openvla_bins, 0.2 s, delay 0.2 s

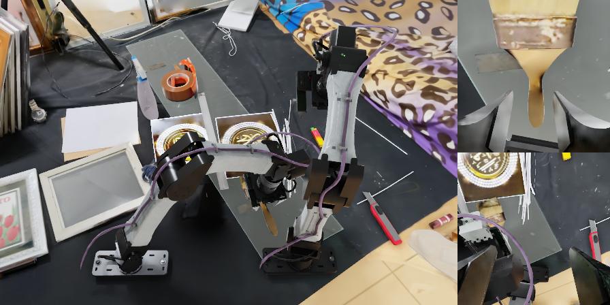R 234 -103 1002, -2 16 99, 100 1 2, 87. L 105 153 1145, -10 36 93, 96 -21 18, 48. Camera 1040, 0 -61 -79

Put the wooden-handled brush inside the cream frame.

128 128 128 128 128 128 255 128 128 128 128 128 128 138
